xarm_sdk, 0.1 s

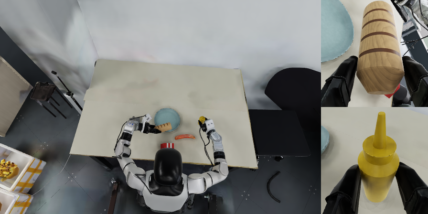R 414 -224 88, 86 40 -31, 46 -88 12, 38. L 321 61 105, 4 -94 -34, -64 -28 71, 48. Camera -95 42 1193, 47 1 -88, 7 -100 2
right.set_servo_cartesian([413.9, -223.5, 88.4, 158.3, -70.3, 47.8])
right.set_gripper_position(395)
left.set_servo_cartesian([321.0, 60.8, 104.8, 115.3, -38.2, -13.6])
left.set_gripper_position(499)

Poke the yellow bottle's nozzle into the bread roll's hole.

right.set_servo_cartesian([417.3, -244.0, 83.0, 179.5, -69.6, 26.9])
right.set_gripper_position(366)
left.set_servo_cartesian([322.3, 61.7, 106.8, 115.2, -38.5, -13.2])
left.set_gripper_position(476)
